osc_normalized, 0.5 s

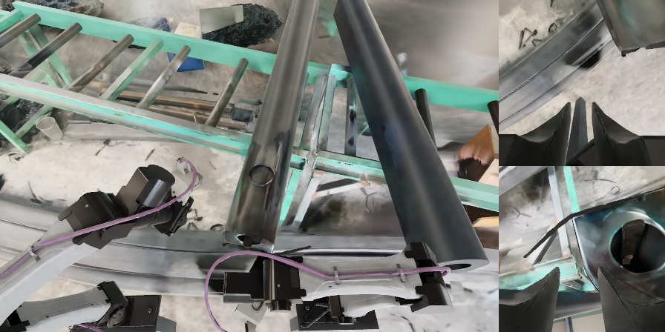R 97 -112 840, 36 2 -93, 46 86 20, 39. L 188 119 916, 46 -42 -78, -67 -74 1, 21. Camera -86 -31 1563, 55 -3 -83, -2 -100 3

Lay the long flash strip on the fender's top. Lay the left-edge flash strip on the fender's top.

[0.020, -0.227, -0.006, 0.347, 0.364, -0.299, 0.02, 0.000, 0.000, 0.000, 0.000, 0.000, 0.000, 0.52]
